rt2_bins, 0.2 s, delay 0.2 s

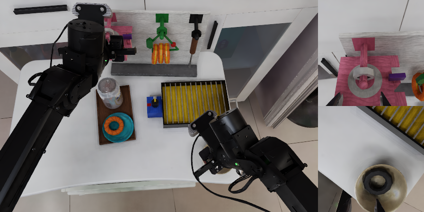R 288 -125 133, 24 15 -96, 58 -82 2, 25. L 536 148 264, 84 -2 -54, -2 -100 0, 41. Camera 158 12 761, 38 0 -93, 1 -100 0

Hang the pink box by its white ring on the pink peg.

0 128 128 128 128 128 128 180 129 128 128 128 128 128 133
